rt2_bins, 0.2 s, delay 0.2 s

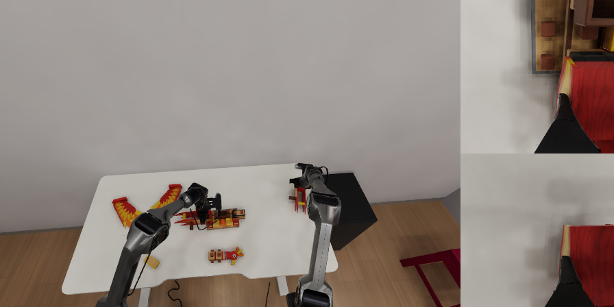R 510 -464 60, 26 -6 -96, -22 -98 0, 41. L 384 45 76, -1 0 -100, -100 -2 1, 41. Camera -61 -56 1073, 63 -4 -77, -8 -100 -1

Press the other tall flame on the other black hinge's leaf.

0 127 136 143 127 128 136 255 126 129 128 128 130 128 109
